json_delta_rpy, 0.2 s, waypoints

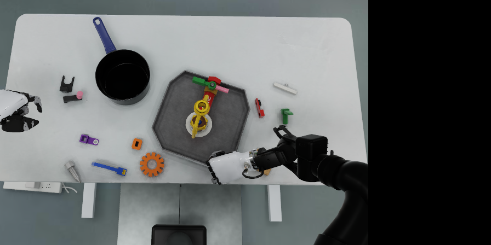R 285 -128 -37, -9 -5 -100, -51 86 0, 49, tips -53 103 197, -54 185 185, -64 128 153, -84 130 144, -104 131 134. L 402 388 149, -11 -64 -76, 98 -17 0, 22, tips 38 128 191, 44 180 195, 56 131 159, 76 135 150, 96 137 141. Camera 181 -6 993, 24 0 -97, 2 -100 0

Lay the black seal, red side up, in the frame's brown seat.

{"right": {"position": {"x": 0.0, "y": 0.0, "z": -1.2}, "rotation": {"roll": -0.3, "pitch": 0.2, "yaw": -0.6}, "grip": 0.54, "thumb": {"thumb_x": 0.0, "thumb_y": 0.5, "thumb_z": 0.0}, "index": {"index_x": 0.0, "index_y": -0.1, "index_z": 0.0}}, "left": {"position": {"x": -0.1, "y": 0.1, "z": -0.1}, "rotation": {"roll": 0.3, "pitch": 0.3, "yaw": 0.2}, "grip": 0.27, "thumb": {"thumb_x": -0.1, "thumb_y": 1.8, "thumb_z": -0.6}, "index": {"index_x": 0.3, "index_y": -1.6, "index_z": 0.3}}}
